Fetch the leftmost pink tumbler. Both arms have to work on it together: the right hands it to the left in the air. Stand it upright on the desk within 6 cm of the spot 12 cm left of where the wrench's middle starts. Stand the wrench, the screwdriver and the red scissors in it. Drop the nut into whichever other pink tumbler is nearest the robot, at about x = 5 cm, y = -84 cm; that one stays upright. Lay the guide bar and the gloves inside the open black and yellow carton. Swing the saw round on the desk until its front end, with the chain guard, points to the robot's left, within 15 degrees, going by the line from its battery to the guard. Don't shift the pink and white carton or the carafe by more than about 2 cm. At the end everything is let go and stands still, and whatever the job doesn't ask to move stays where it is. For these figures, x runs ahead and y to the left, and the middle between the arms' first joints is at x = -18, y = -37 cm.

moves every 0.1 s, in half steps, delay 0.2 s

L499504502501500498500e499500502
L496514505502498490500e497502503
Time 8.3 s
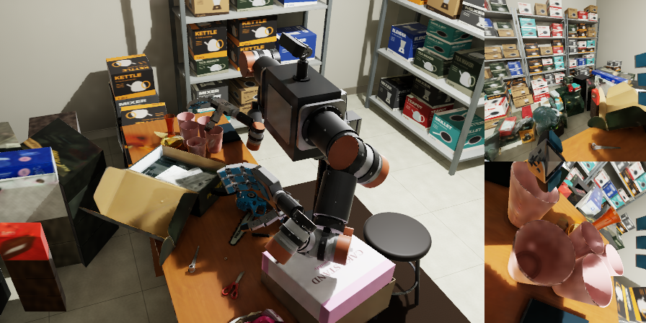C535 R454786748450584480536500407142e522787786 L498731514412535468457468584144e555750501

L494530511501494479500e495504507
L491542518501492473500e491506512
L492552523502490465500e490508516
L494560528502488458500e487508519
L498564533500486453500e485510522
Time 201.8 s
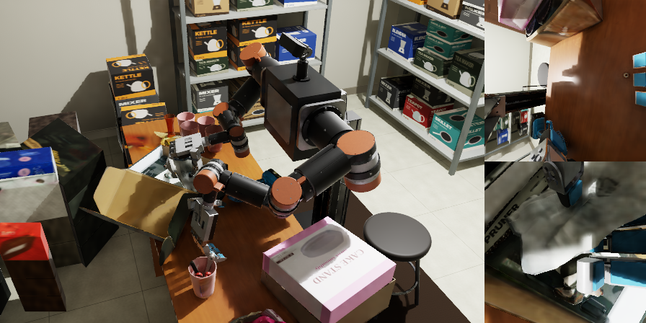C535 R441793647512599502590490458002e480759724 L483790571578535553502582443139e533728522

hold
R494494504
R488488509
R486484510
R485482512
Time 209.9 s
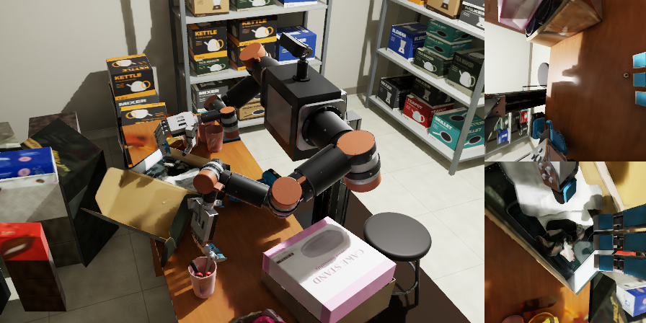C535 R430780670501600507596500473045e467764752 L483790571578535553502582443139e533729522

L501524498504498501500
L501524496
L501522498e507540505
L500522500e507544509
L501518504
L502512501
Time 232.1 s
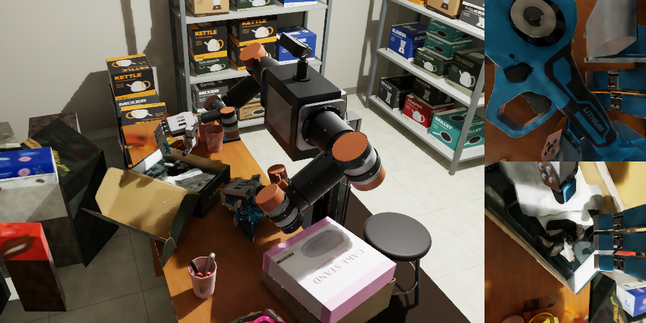C535 R430780670501600507596500473045e467764752 L505819625518598488402519509005e539748526

L482502485503480499500
L485502484502482501500
L485500482500484500500e495496507
L485500482500486500500e489490507
L487500483497490501500
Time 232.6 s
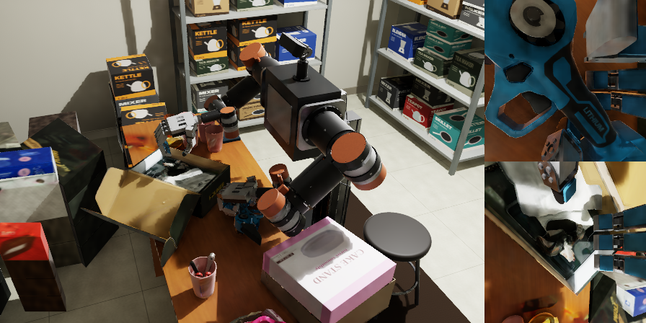C535 R430780670501600507596500473045e467764752 L501819620520598492402519491005e540752528

L490500488500492500500
L491500488500492500500
L492502486500494500500
L493502489500496500500
L494502487500494500500e493490502
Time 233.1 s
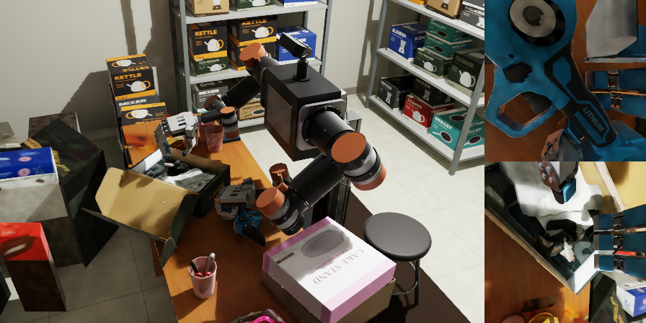C535 R430780670501600507596500473045e467764752 L498819616520598494403519482005e540751528

L493502489e490488503
L495502492499498502500
L496500492500496500500
L496500492500496500500
L495500492
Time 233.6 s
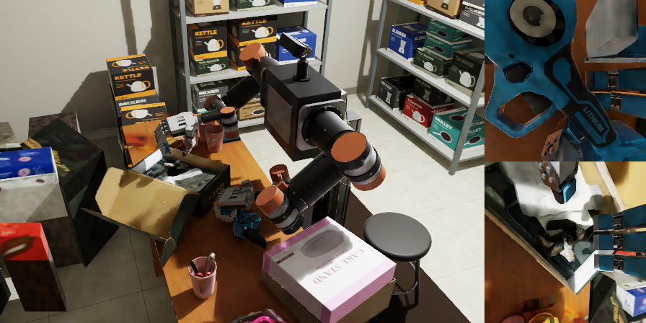C535 R430780670501600507596500473045e467764752 L496820613520598495404519478005e539750528

L498502495500498500500
L498502495e492492505
L498500495500498500500e492490505
L496500494
L497500497
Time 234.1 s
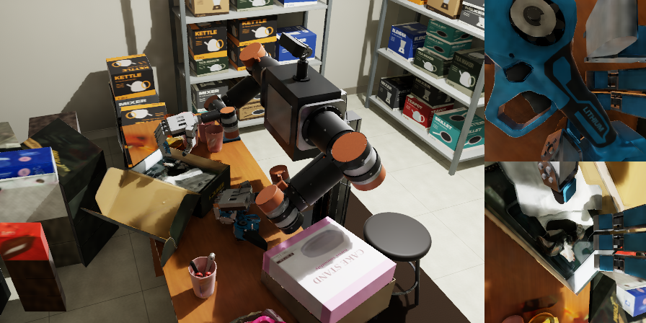C535 R430780670501600507596500473045e467764752 L495820612521598496405519475005e539749527

L497500497500498500500
L498500495
L499500496
L498500495500498500500
L497500497
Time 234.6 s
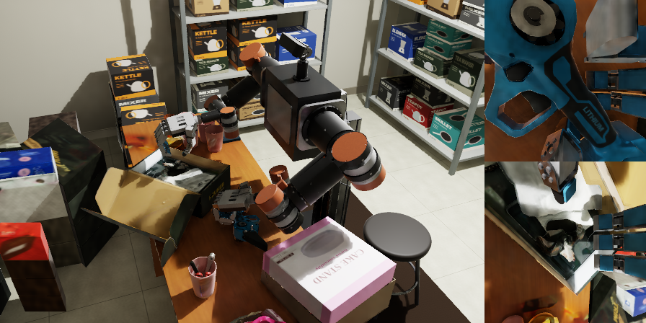C535 R430780670501600507596500473045e467764752 L495820610521598496405519474005e539749527

L499500497
L498502495500498500500
L498502495
Le492492505
Le492492505
